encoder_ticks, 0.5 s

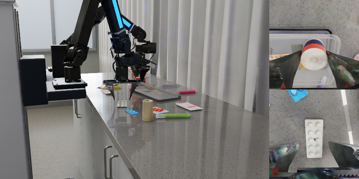R joints 24 111 40 -19 -1 -49, 228 -153 31, -1 -1 -100, -94 33 1, 68. L joints -21 138 100 -53 -1 -29, 410 91 73, -1 1 -100, -14 99 1, 53. Camera -118 -1252 311, 34 92 -20, 94 -35 0
2319,3308,2506,1827,2034,1496,68,1807,3621,3186,1440,2037,1713,53

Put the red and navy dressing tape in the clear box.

2319,3308,2506,1827,2034,1496,68,1811,3634,3171,1469,2042,1717,66
